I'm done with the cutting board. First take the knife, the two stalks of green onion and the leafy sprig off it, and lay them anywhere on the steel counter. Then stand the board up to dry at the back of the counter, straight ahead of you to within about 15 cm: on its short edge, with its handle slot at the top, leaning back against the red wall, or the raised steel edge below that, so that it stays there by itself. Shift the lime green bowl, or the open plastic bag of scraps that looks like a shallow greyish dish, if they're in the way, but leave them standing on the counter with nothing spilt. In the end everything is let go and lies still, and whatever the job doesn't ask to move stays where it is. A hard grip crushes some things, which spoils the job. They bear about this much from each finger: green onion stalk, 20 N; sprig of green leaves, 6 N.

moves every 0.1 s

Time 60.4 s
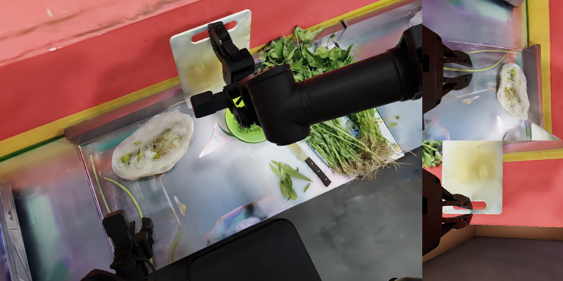C574 R493648367460520589492402518014e581588299 L441727254483588545593500536023e453657148

hold
hold
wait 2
R499511503
R497522506
R498533506499501499490
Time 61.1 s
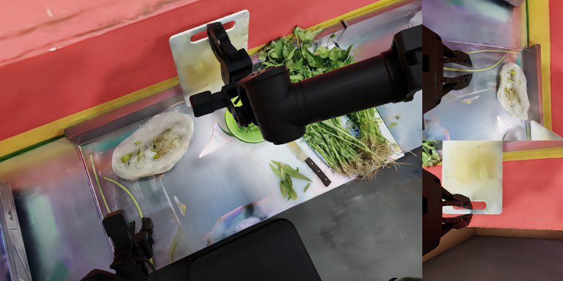C574 R492652369460519590492402517014e580591299 L441727254483588545593500536023e453657148

R499534504
R498530503498500499490
R499522502e500518500
R499516503498500499490e501515500
R500515503
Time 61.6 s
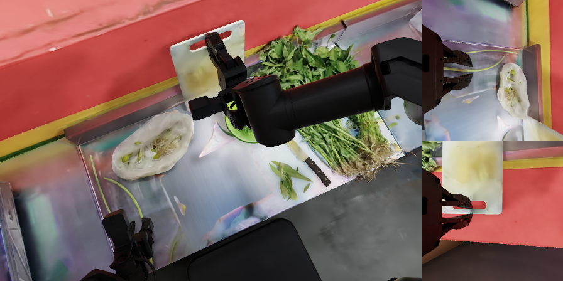C574 R491663371460521589491402519014e577598299 L441727254483588545593500536023e453657148

R501513504498501499490
R499510502
R499509501
R498508503498500500490
R498508504
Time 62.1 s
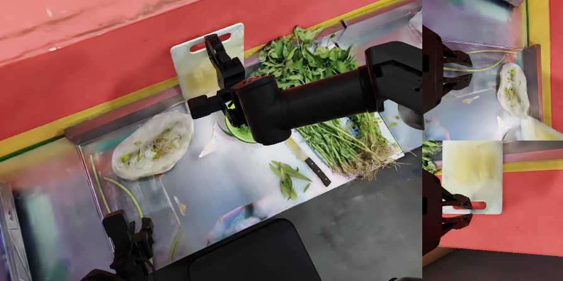C574 R491668373461524589490403522014e576601299 L441727254483588545593500536023e453657148

R498506505498500499490
R499505502
R500502500e503506501
Re504506501
R502503499
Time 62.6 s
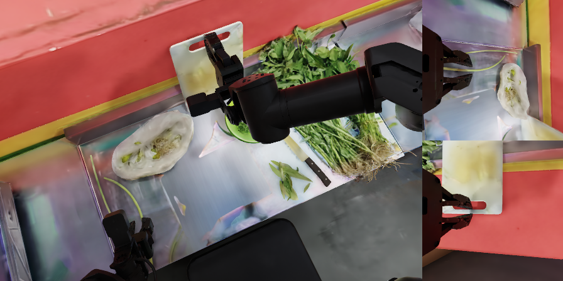C574 R490668374461525589489403522014e576602299 L441727254483588545593500536023e453657148

R501503499
R500502499
R500502499
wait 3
R500501499500500500517
R500501499500500500517
R500501500500500500515
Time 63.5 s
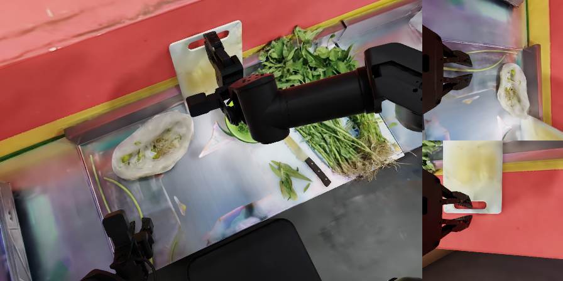C574 R490668374461525589490403522024e576602299 L441727254483588545593500536023e453657148

R501501500499500500507
hold
hold
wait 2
R503498493
R506497486
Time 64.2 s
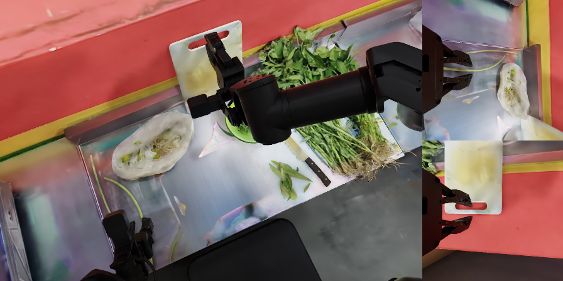C574 R491669373461525588490403523030e577602299 L441727254483588545593500536023e453657148

R510493476
R512491472
R508493479
R506494483e511505501
R507494484e511506501
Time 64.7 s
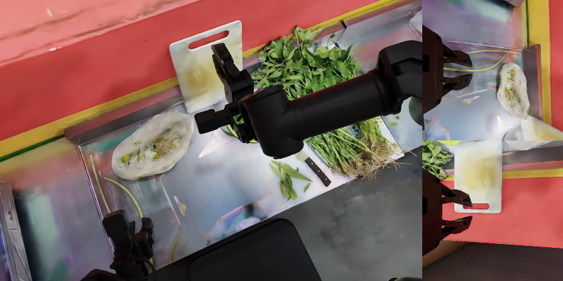C574 R495665362461525589489403523030e582601300 L441727254483588545593500536023e453657148

R507497483
R506499487
R505498490
R504499491
R503499493
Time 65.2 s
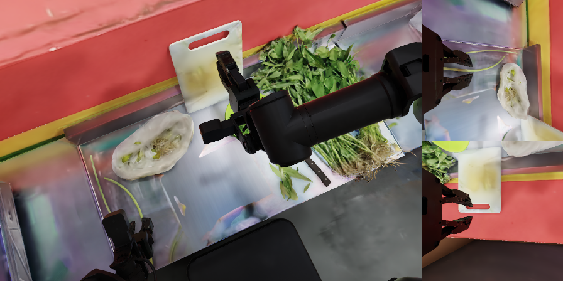C574 R498663356461525589490403523030e586602300 L441727254483588545593500536023e453657148

R503499493
R504499493
R503499493
R502500495
R501500498e498495500
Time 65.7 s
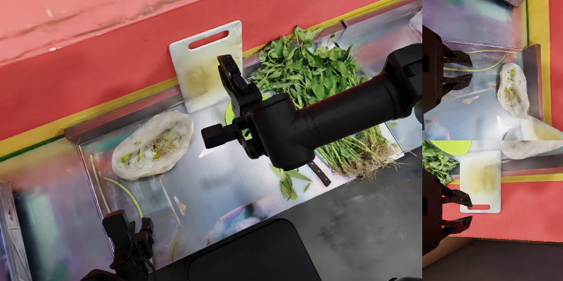C574 R499663353461526588490403523030e586603300 L441727254483588545593500536023e453657148

Re498494500
hold
hold
hold
hold
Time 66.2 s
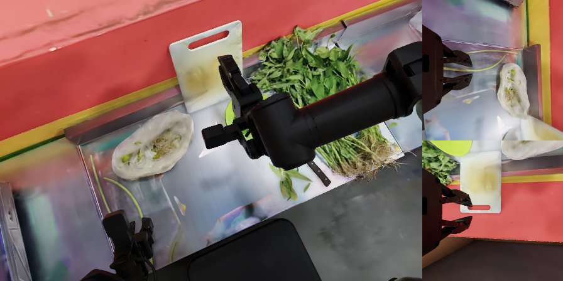C574 R499662353461526588490403523030e586601300 L441727254483588545593500536023e453657148

hold
hold
hold
hold
hold
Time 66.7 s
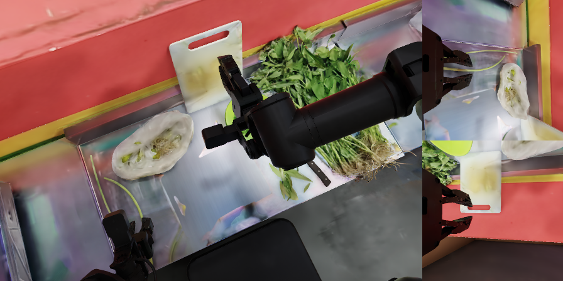C574 R499663353461525588490403523030e586601300 L441727254483588545593500536023e453657148

hold
hold
hold
hold
hold
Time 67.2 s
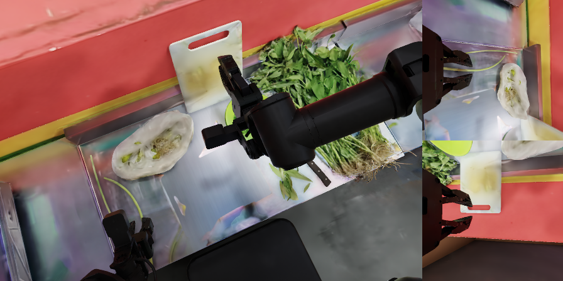C574 R499663353461525588490403523030e586601300 L441727254483588545593500536023e453657148

done
